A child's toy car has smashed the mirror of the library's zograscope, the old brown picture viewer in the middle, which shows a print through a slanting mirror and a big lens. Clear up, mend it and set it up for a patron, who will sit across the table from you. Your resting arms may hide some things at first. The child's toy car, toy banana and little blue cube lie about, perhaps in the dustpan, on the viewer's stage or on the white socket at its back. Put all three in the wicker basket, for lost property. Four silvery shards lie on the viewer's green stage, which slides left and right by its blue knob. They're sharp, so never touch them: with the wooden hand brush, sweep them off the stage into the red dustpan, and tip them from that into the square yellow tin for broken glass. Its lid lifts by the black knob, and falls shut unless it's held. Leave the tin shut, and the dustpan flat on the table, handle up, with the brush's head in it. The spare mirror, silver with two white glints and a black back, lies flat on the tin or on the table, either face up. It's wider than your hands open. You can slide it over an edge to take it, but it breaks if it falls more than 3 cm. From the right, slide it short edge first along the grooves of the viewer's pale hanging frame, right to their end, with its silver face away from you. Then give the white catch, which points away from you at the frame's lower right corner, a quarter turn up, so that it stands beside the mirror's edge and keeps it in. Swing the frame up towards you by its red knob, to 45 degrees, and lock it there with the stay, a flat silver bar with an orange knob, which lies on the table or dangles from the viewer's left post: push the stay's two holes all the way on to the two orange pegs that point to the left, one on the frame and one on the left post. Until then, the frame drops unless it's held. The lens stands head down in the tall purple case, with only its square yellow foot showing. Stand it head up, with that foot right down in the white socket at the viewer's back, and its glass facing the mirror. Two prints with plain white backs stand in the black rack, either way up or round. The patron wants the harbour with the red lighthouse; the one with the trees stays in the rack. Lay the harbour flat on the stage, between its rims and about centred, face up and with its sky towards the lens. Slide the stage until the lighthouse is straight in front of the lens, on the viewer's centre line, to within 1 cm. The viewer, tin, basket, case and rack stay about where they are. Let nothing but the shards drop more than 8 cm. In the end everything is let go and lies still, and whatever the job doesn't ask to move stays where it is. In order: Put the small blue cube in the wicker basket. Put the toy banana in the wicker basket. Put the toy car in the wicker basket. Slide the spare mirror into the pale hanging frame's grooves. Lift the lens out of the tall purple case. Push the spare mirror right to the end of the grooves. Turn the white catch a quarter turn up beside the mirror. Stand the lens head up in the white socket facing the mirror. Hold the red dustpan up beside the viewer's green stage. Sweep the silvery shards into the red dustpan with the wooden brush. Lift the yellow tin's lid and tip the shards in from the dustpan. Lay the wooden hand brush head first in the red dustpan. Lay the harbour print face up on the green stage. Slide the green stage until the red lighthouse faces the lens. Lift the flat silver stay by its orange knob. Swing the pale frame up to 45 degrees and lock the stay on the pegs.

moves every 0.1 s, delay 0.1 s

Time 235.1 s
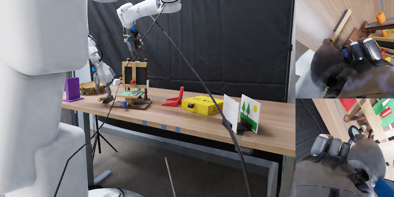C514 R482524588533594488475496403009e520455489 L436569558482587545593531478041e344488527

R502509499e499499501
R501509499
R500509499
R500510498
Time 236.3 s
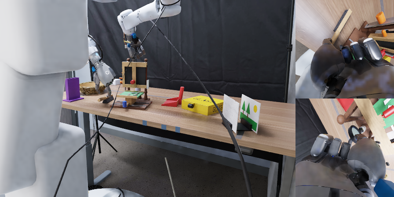C514 R483532588533594488475497403009e520459489 L436569558482587545593531478041e344488527

R500503498
R500503498
R500503498
R500503498
R500503498
R500500500
hold
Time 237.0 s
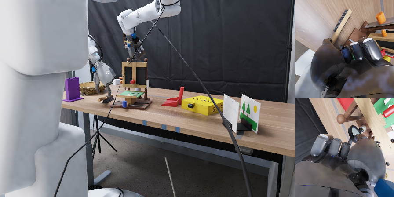C514 R483532588533594488475497403009e520459489 L436569558482587545593531478041e344488527

hold
hold
hold
R500500499500500500522
R500500499500500500522
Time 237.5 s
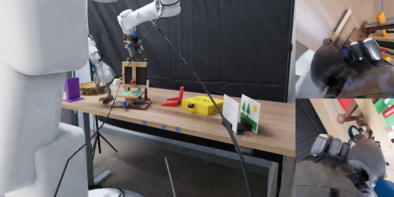C514 R483532588533594488475496403009e520459489 L436569558482587545593531478041e344488527

R500500499500500500514
hold
hold
hold
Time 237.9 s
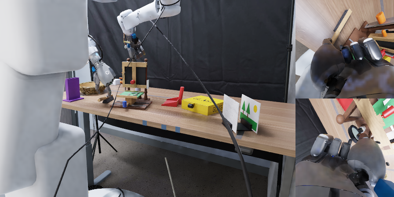C514 R483532588533594487475496403024e520458489 L436569558482587545593531478041e344488527

hold
R501490502
R501480503
R504468503504501504500
R506461502507502507500
R519461498510505511505
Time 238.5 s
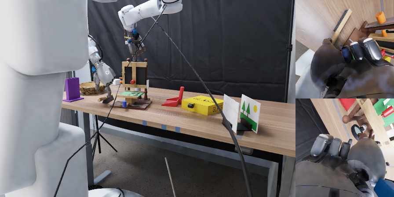C514 R485523588529595490473499404024e525456486 L436569558482587545593531478041e344488527

R527462496512506514505
R534474492511507514506
R533484490510506513500
R526492490507504510500
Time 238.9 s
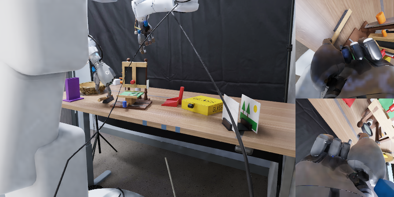C514 R495512587513599503465507406030e537457476 L436569558482587545593531478041e344488527

R528496490507505510500
R530498489508506511500
R531501488507506510500
R530505487506506510500
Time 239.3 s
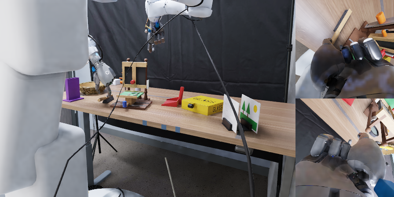C514 R507509583499599513457511410031e547464463 L436569558482587545593531478041e344488527

R530508487507506510500
R531510486506506510500
R529513485506506510506
R530515485507506510506
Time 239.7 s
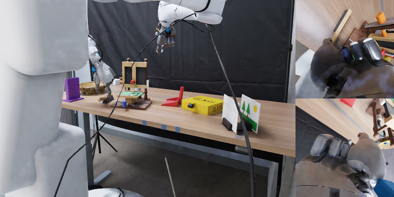C514 R519512578487597523448513415032e553470448 L436569558482587545593531478041e344488527

R530517484506506510500
R529521483506507509500
R527522484506507509500
R526525482506507510500
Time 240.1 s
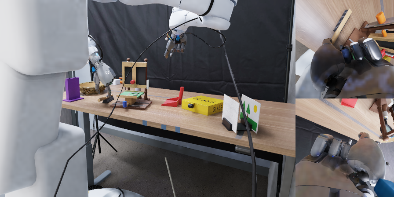C514 R531518573477591534439514422036e555476434 L436569558482587545593531478041e344488527

R526526483506507510505
R527529482505507509505
R525531482505507509500
R517521488503505506500e496511484
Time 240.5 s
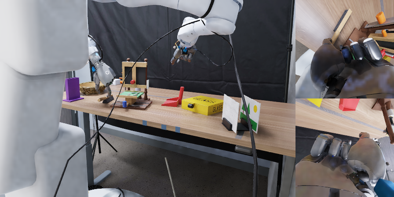C514 R540526567469584544431512429040e554479423 L436569558482587545593531478041e344488527

R515523489503505506500e495513486
R514525489506506508500
R518535484505508509500
R513526487502506505500
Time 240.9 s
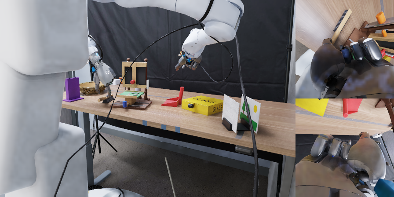C514 R547537562464576554423509436040e552484417 L436569558482587545593531478041e344488527

R510524490503506505500
R509524493505506507500
R509531491504506508500
R506525492503505506500
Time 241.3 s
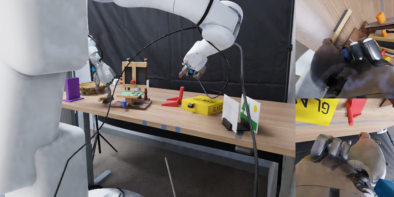C514 R551544559463571560419506442040e550488414 L436569558482587545593531478041e344488527

R503520496502505505500
R500517500503505505500
R498514501503505504500e492517501
R498513500502504503500
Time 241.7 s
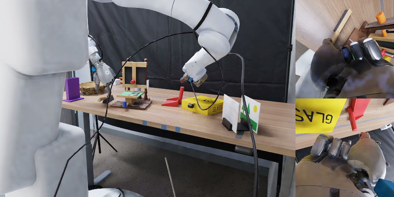C514 R552551558463566566414503448040e548492414 L436569558482587545593531478041e344488527

R499510501502503503500
R501508501502503503500
R500507501502503503500
R500508501502503502500
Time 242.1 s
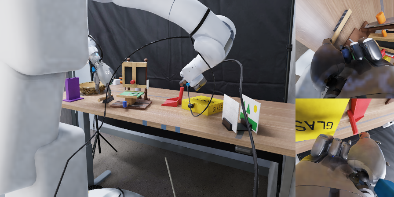C514 R552555558464563569412501452040e546497414 L436569558482587545593531478041e344488527

R499506502
R499503501
hold
hold
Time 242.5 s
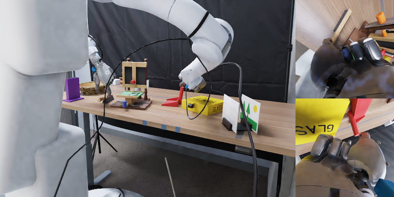C514 R552557558464561570411500454040e545499415 L436569558482587545593531478041e344488526

hold
R496504507 L497507504
R494509512500501501500 L495512507
R493509513 L493514507
R496506510 L495511504
R498505508 L496509503
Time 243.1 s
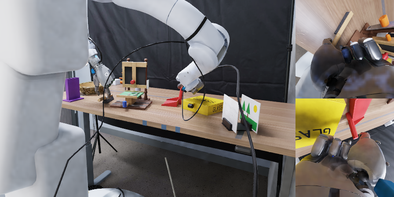C514 R550560562464561570411499455040e543502418 L434572561482587546593530478041e344488526

R498505507 L497509503
R498505507 L498509502
R497504507 L498508502
R497504507 L498508502
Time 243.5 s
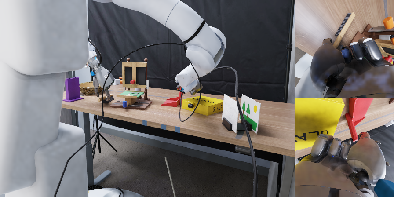C514 R549562564464561571411499455040e542503421 L433575563482587545593531478041e344489526

R497503506 L498508502
R498501504500500500460 L499505500500501500460
R499499502500500500460 L500503499500501500460
R500499501500500500486 L500502499500500500488
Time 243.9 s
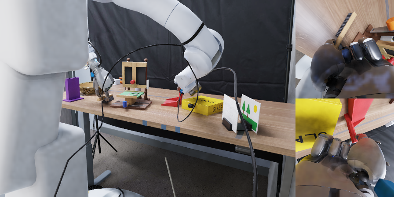C514 R548563566464561571411499455017e541505422 L433577564482587546593530478016e344490526

R499499501501500500486 L500501499500500500488
R499499501501500500486 L499501499500500500488
hold
hold
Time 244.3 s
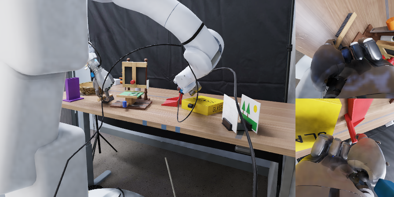C514 R548563566464561571411500455017e541505422 L433577564483587546593530478016e344489526

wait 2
R497491496500500501490 L500488498499499500490
R493481492501501503490 L501476496498498499490
R487482483502501504490 L504468492500497498490
R480490475502500504490 L506467488501496497490
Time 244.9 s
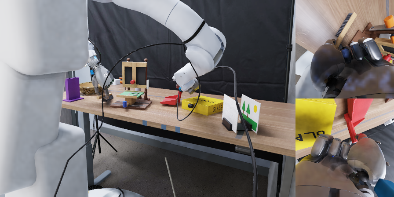C514 R546559564463559572410498456017e542503419 L433572560482589543593529479016e343488526

R478499472501499505490 L507472483500497497490
R477501472501499505490 L509477480500498498490
R477500473501499505490 L512479477500498499490
R476501474500498504490 L513480475
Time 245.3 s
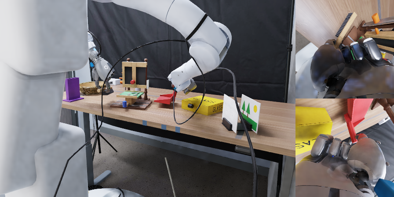C514 R538557554459555573411493455017e543501411 L436562553483590541595526482016e340484525

R475501474500497505490 L517481476500499499490e505511499
R474500475501497506490 L522482477e510516501
R475502476501498506490 L525483477
R475503484500498506490 L529486481501501499490
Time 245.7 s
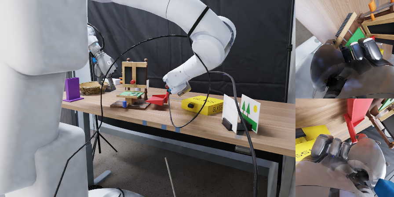C514 R528557545453551572413488452017e543498404 L442555543482590540595526484016e342487525

R474503491500497505490 L534489486502502500490
R476500495501497505490 L535490487502503500490
R484500497501498503490 L524492492
R487500500 L519498498502503500490
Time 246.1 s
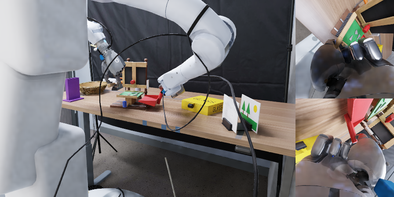C514 R520557541448547571416483449017e542498402 L453552537483589542595527482016e352494529

R488500503 L517503503503503501490
R487499503 L518504501502504502490
R490499503 L516503501502503502490
R492498503 L513501502502503501490e514495510
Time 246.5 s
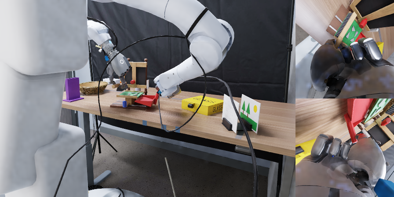C514 R515558542447547571416482449017e541500402 L459554536483587545593530479016e359497531

R495498502 L508500502e506491509
R497498501 L503501503
L502504503
L502507502
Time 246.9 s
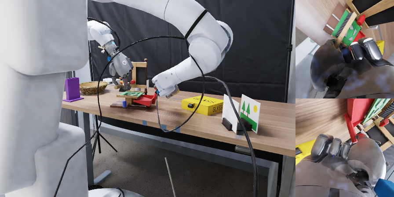C514 R514558542447547571416482449017e541501402 L462554537483587547592530477016e362496534

L501508501
L501507500
L501503500
Le499496503
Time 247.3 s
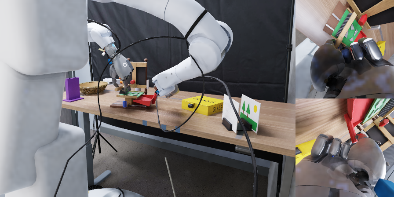C514 R513557542447547571416482449017e541501403 L462557537483587547592530477016e362497533

Le499495503
L500499502
L501498502
L501498502
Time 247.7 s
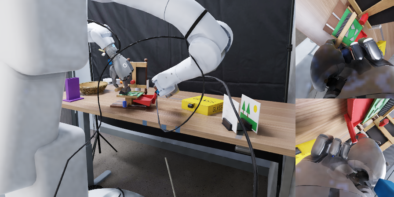C514 R513557542447547571416482449017e541501403 L462557536483587547592530477016e362496534

L501499502
hold
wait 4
L500504500500500501490
L499508500500500502490
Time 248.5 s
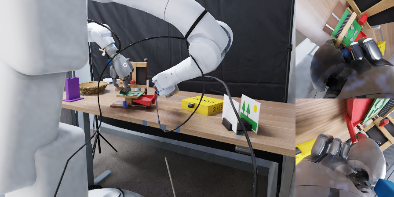C514 R513557542447547571416482449017e541501403 L462557537483587547592531477016e362496534

L506507497
L514504495
L521501493
L523500494
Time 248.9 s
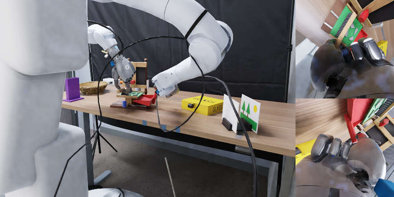C514 R513557542447547571416482449017e541501403 L465559536481586547592532477016e367498534

L524499493e524499508
L524499493e524497509
L524499494
L524500494
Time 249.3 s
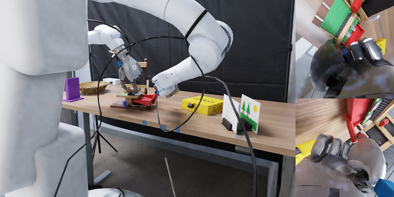C514 R513557542447547571416482449017e541501403 L474559533482586547592532477016e375498536

L524500494
L524500493e524496506
R499498501 L524500493e524493506
R498496501500501501490 L524499494
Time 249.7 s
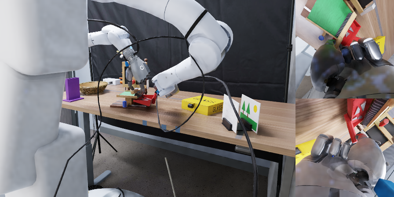C514 R513557542447547571416482449017e541501403 L484560531481587546592532477016e384499537

R498496501 L505494500
R499498501 L485490504
L473492509
L474497509e473486507
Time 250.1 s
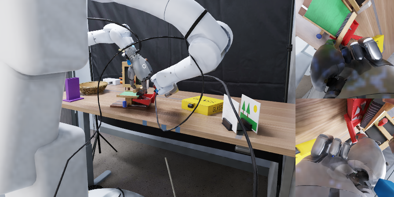C514 R512556542447546571416482449017e541501403 L484557531482586547592532477016e385496539

L477500506e477486506
L481500506
L485500504
L492500502
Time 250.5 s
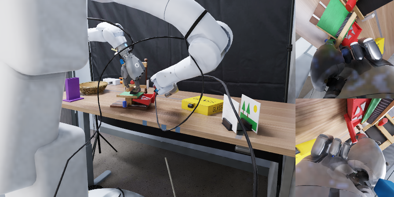C514 R513556542447546571416482449017e541501403 L476557533482586547592532477016e376493540

L494502501
L494504500
L493505501e493495501
L493505501e493494502
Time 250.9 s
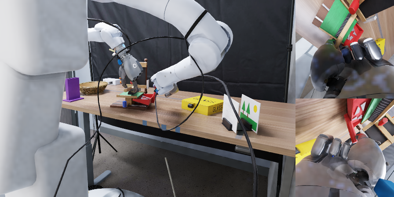C514 R513556543447546571416482449017e541501403 L473558534482586547592532477016e373492540

L493505502
L493505502
L496503500
L498502499
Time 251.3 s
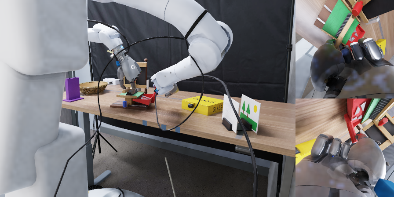C514 R513556543447546571416482449017e541501403 L471559535482586547592532477016e371490540

hold
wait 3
R512501497
R524502493
R535501492500503499490
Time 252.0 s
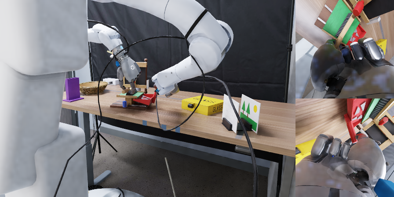C514 R515556542447546571416481449017e541500402 L471560535482586547592532477016e371491540

R537499492500506498490
R536493496501508498490 L500500500500500500528
R536488499502510497490 L500500500500500500528
R531487501502509497490 L500500500500500500519
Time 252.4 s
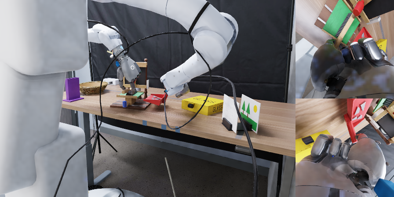C514 R529555540454546576411483457017e543496400 L471560535482586547592532477026e371491540

R529486501501507498490 L501492496
R531484502501507499490e499498496 L503484492
R530484503501507498490e498500495 L505481491
R529484502501507499490 L512480491500503497500
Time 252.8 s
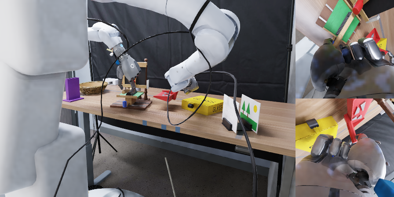C514 R542550541465546581407486467017e543494400 L471557532481586546592532477037e372490541

R531485500501507499490 L517478489498505495500
R530484501501506498490 L517479489498506495500e508489507
R530485499501506498490 L525486492499506495505e514493507
R531485498501506498490e499498495 L532492493499507494505
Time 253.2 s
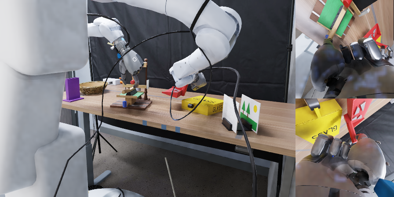C514 R553545541473546585404487476017e544493399 L477550528489588545592527470038e375488543

R532484498500506498490e498500495 L536495492498508494500
R532487495500506499490 L536499494499507494500
R531487493500506499490 L537503495499507494500
R532488492500507499490 L535505494499507495500
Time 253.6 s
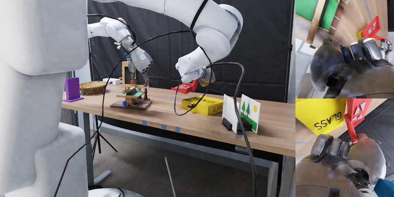C514 R565540539480546587402488484017e544492397 L491548525502590545590518460041e383489544

R532489490500507498490e497499493 L535506495499507496500
R531492487499507498490e495501490 L537507495499507495500
R530494484499507499490 L536508496499506495500
R527496481499506500490 L535509495499506495506
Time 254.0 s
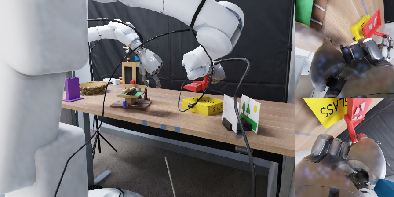C514 R577537535490547588401489494017e544491395 L506551523513589543587511451041e393490543

R527498478499506499490 L535509495499507495506
R525499477498506498490e492503486 L535509495500507496500
R522502475498506499490e488509483 L535510496500506496500
R520504472498507500490 L536511495500507495500
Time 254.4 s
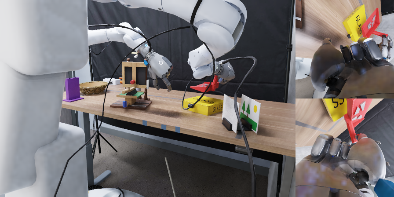C514 R587536527498548587400490503017e543489391 L520554522524588541582504443046e403491541

R519506471498506499490 L535512496500507495500
R517507471497505499490e489503483 L534513497500507495500
R516508471497505499490e486507482 L534514498500507494500
R516508470498505500490 L533515499501507494500
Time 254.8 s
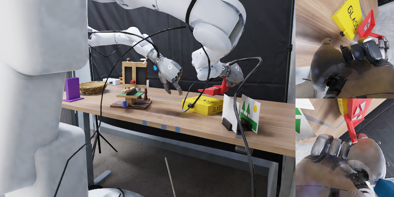C514 R595539516505551586401491511017e539489385 L534559520535586537576497435046e413490538

R515507473498504500490 L530519501501508495500
R515506475497504500490 L526520503501508495500
R512505480497503500490e491504489 L521519506502506496500
R510503484498502499490e490507491 L517516505502505496500
